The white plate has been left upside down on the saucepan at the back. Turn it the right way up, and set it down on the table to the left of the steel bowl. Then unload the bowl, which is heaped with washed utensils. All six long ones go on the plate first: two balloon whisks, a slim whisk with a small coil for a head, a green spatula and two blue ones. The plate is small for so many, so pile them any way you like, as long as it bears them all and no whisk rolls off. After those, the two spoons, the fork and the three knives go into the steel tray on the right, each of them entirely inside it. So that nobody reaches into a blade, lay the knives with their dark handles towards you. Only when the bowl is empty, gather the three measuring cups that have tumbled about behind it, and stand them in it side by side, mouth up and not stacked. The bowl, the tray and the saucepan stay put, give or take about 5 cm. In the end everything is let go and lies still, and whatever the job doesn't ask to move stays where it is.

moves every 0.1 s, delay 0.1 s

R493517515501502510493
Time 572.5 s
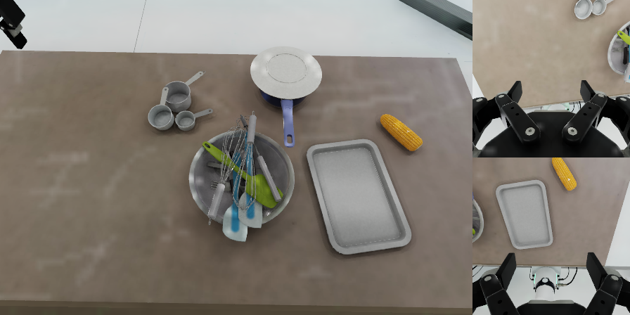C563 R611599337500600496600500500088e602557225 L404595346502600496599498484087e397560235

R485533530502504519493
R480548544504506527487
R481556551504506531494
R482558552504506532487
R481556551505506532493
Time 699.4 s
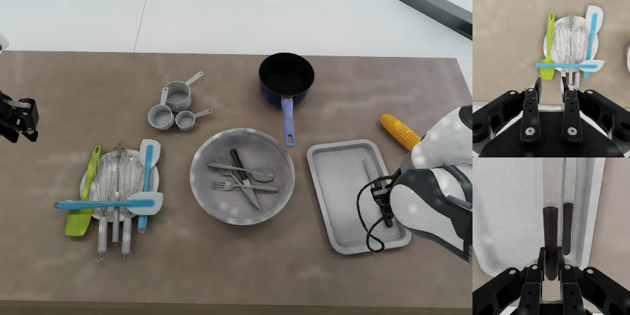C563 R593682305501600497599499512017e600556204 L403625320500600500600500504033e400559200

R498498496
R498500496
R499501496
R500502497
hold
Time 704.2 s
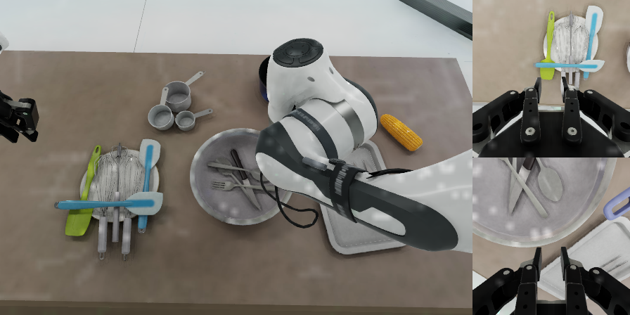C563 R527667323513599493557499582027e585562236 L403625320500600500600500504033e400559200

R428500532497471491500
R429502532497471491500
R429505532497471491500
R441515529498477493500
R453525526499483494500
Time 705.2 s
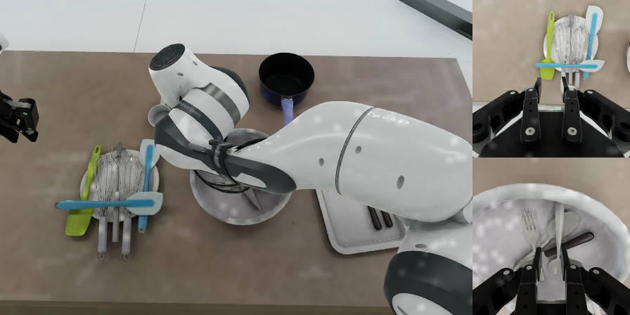C563 R493686335523597490520505598027e563588262 L403625320500600500600500504033e400559200

R497511510505497497500
R498500509505497497500
R498494509506497497500
R499493508506497497500
R500494508506497497500
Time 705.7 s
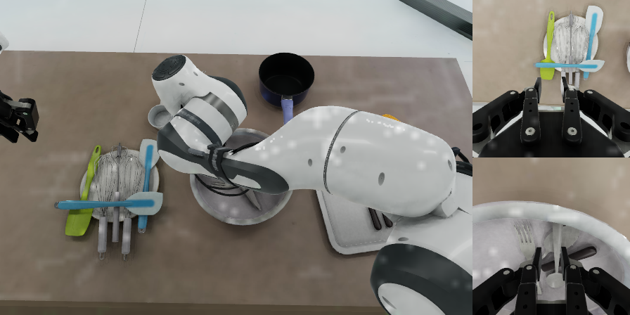C563 R492690336523597491519504598027e561591264 L403625320500600500600500504033e400559200

R500496505504498497500
R500497503503499498500
R501498502
R502499501
R502499500
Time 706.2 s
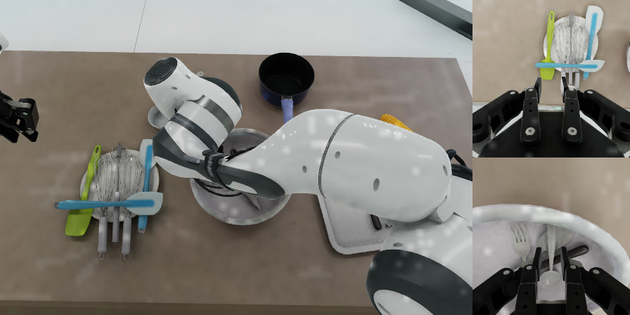C563 R492689337526597496517500599027e560591263 L403625320500600500600500504033e400559200

R502500500
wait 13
R499505500
R498510501
R498514501
R498517501
R498519502
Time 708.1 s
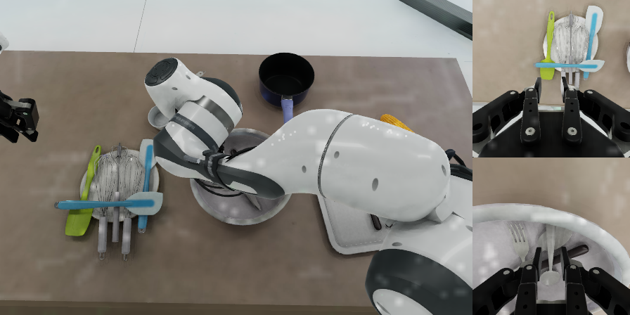C563 R492690337526596495518500598027e560591263 L403625320500600500600500504033e400559200

R497519502
R497519503
R497518504
R497515504
R498511503
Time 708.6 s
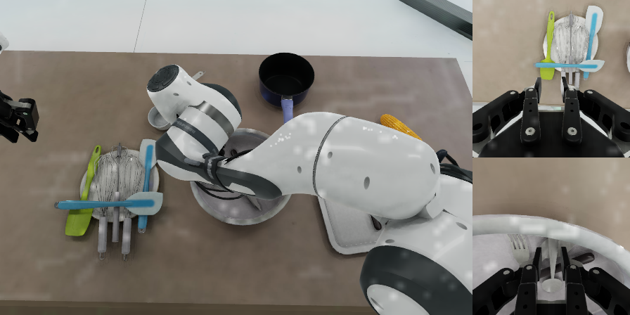C563 R493695336527596494518501598027e560593264 L403625320500600500600500504033e400559200

R498508504
R498507504
R498506504502499501473
R498506504502499501473
R498506503501499501474
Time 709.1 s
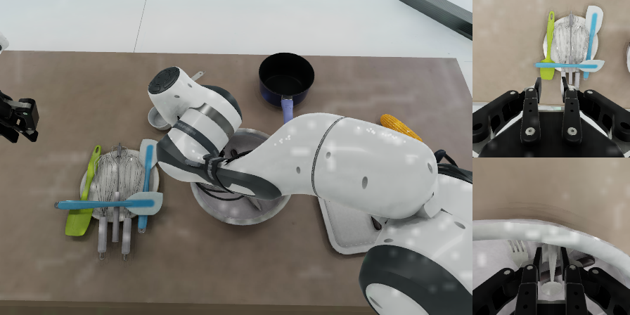C563 R492696337526596495518501598011e559593264 L403625320500600500600500504033e400559200

R499504502501500501489
R499504501501500501489
R499504501500500500489
R500504500
R500504500
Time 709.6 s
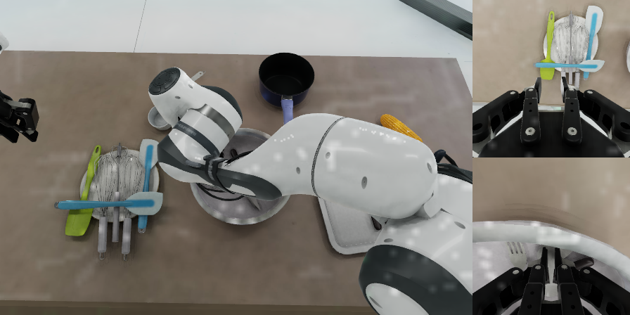C563 R492696337526596495518500598011e560592264 L403625320500600500600500504033e400559200

R500504500
R500504500
R500493500
R499483500
R499462500
R500442500
R503423498
R505413495
R519420490498506500490
R533431486496513501490
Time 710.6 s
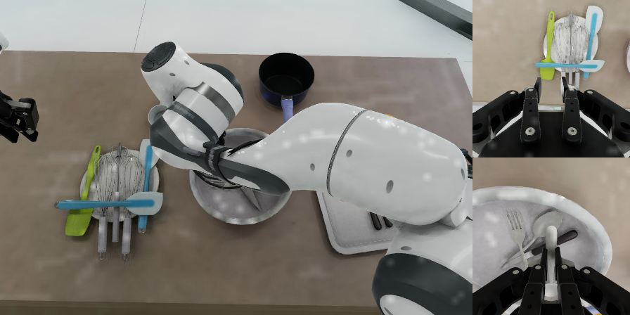C563 R494675340527596498520496598011e563587261 L403625320500600500600500504033e400559200

R552454483496524501490
R569473482495533502490
R579487479495538502490
R582493476496541502490
R579495475497541503490
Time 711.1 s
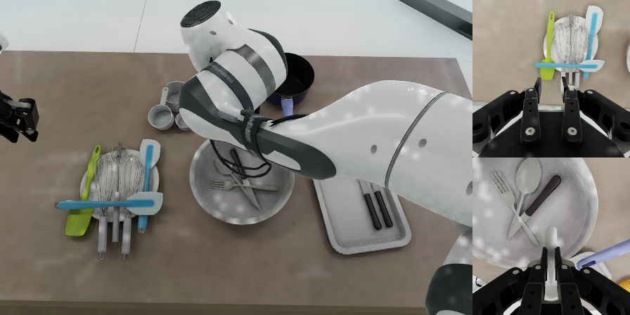C563 R518666339524596487555497583011e573576255 L403625320500600500600500504033e400559200

R576495473498541503490
R573495473498540504490
R571496473499540504490
R568503474499540504490
R564510476499541504490
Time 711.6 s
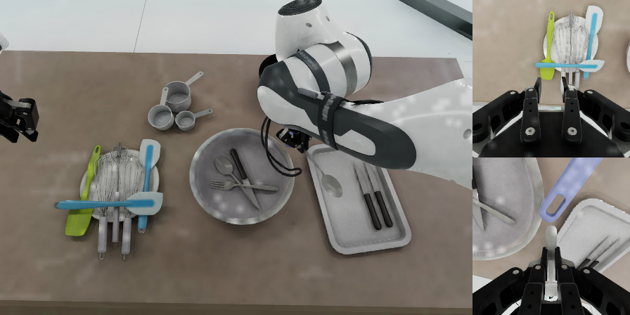C563 R549669335516596478589496545011e585567248 L403625320500600500600500504033e400559200

R553526478499533505490
R543539480499526505490
R522530483499515505490
R505514485499509504490
R492498489499504504490
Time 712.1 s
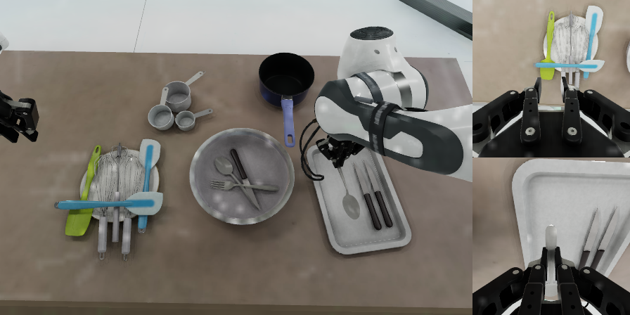C563 R569683330508596475599496516011e591564244 L403625320500600500600500504033e400559200

R487489493499503504490
R486487494499502505490
R486487494499502505490
R490489495499501504490
R494492495
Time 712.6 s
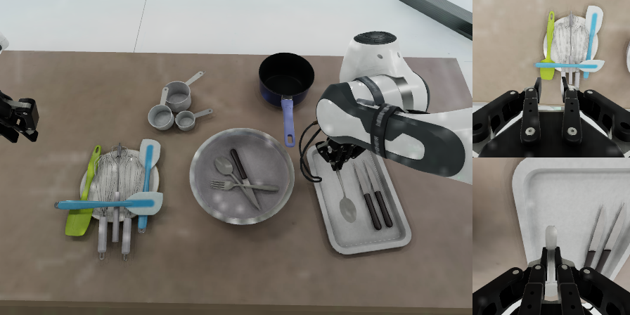C563 R566681330504597475599499513011e591564243 L403625320500600500600500504033e400559200

R498496495
R500499497
R501502498
R501502499
R501502500
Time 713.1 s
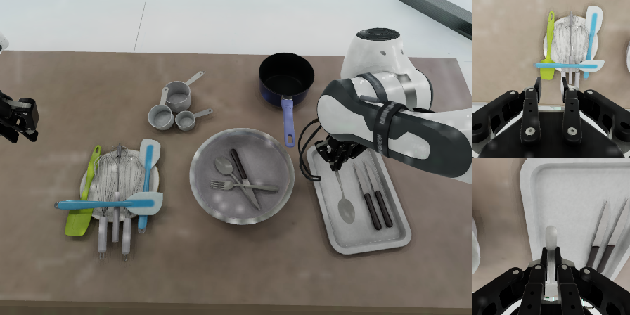C563 R565679328503596474599500513011e591563242 L403625320500600500600500504033e400559200

hold
hold
R501501502
R501501502
hold
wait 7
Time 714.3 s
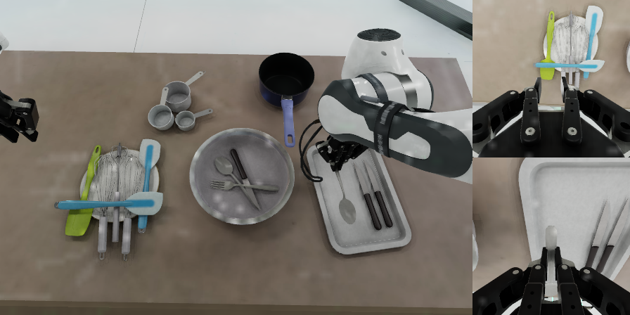C563 R565680328503596474599500513011e591563243 L403625320500600500600500504033e400559200

hold
R499518501
R499534501
R499541502
R499542501
R499533501
R499523501
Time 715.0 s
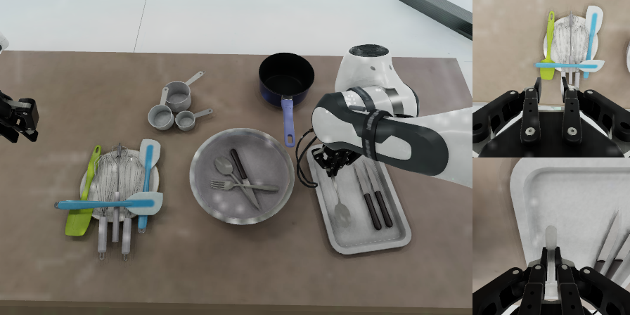C563 R565692328504596472599500513011e590566247 L403625320500600500600500504033e400559200

R499516501
R499513500
R499508500
R499505499
R499503499502500500514
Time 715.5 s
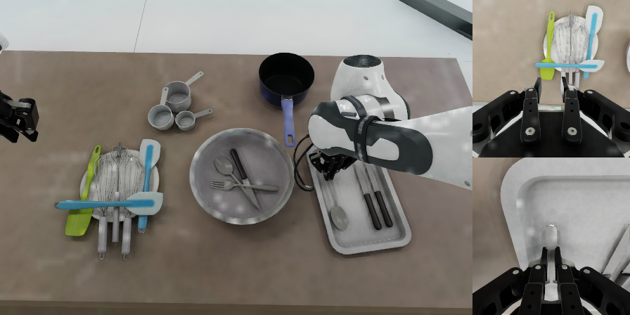C563 R565696329504596472599500513011e589567250 L403625320500600500600500504033e400559200

R499503500502500500510
R499503500502500500510
R499503499
R500502499
hold
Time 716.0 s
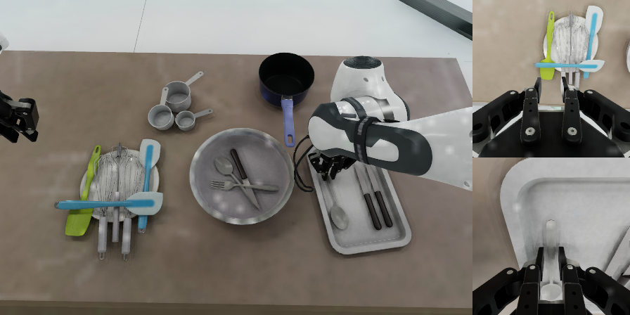C563 R565697329503596473599500513021e589568250 L403625320500600500600500504033e400559200

hold
R499498499
R499498499
R499498499
R500498499
R499476499502499500500
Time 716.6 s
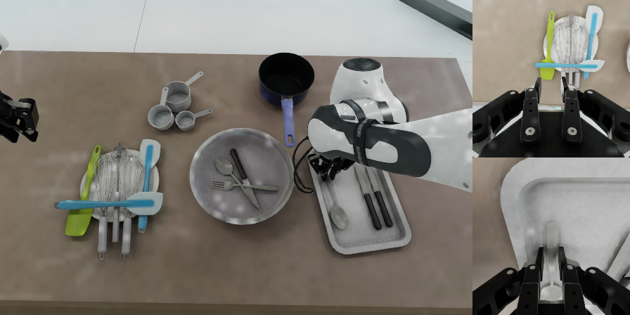C563 R565698329503596474599500513021e590567248 L403625320500600500600500504033e400559200

R498453499504497501500
R492434497511493503500
R487423494517489504500
R481430488519484504500
R477442485520480504500
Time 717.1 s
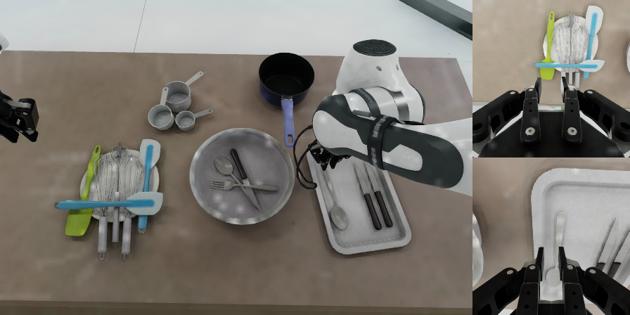C563 R559678331500599488598503521021e592562237 L403625320500600500600500504033e400559200

R474463484514470502500
R473479487508462499500
R469492490504457497505
R464499495502455497505
R460502497502454497506
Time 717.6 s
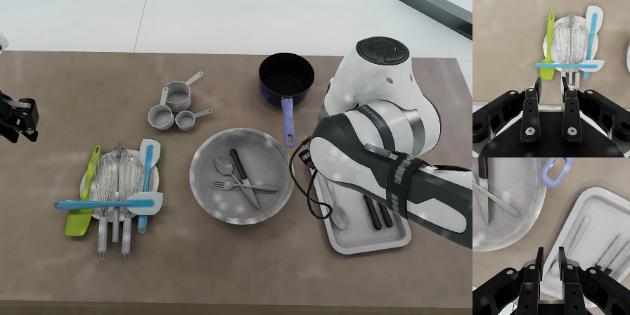C563 R546667324497600499579503561026e594557224 L403625320500600500600500504033e400559200

R458502499502454497500
R456504502502454497500
R456505504502454496500
R460512506501457496500
R464518507501461496500
